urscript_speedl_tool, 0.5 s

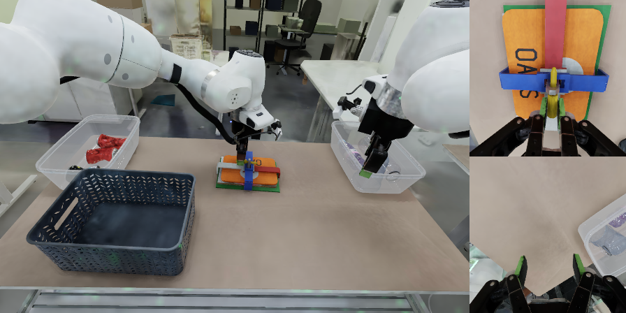R 347 353 442, 9 98 15, 49 -17 85, 70. L 45 491 614, -1 100 0, -6 0 -100, 14. Camera 555, 3 61 79, 100 -5 0

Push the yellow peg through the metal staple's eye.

speedl(in_tool([0.000, 0.000, 0.000, 0.00, 0.00, 0.00]), a=5) # right
rq_move(42) # right
speedl(in_tool([0.010, 0.001, 0.000, 0.00, 0.00, 0.00]), a=5) # left
rq_move(255) # left
